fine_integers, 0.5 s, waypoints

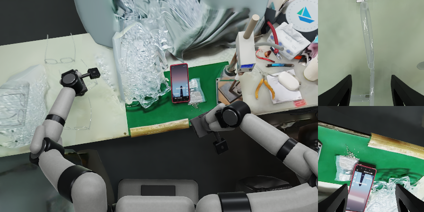R 320 -164 220, 23 12 -97, -45 89 0, 53. L 524 344 38, 1 1 -100, -89 -46 -2, 44. Camera 30 -16 1252, 33 1 -94, 0 -100 -1
32038,-16379,22035,-6688,28109,880,5297,52444,34407,3788,-26697,16220,-67,4409

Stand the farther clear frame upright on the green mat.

32039,-16379,22035,-6684,28103,877,5449,52342,34465,3461,-26700,16233,-81,4132
